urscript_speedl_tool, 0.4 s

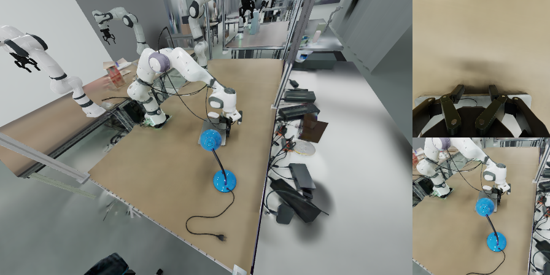R 92 740 686, 0 100 -1, -20 -1 -98, 63. Camera 745, -9 75 66, 99 12 0

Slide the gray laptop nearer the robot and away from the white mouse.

speedl(in_tool([-0.019, 0.002, 0.000, 0.00, 0.00, 0.00]), a=5)
rq_move(0)
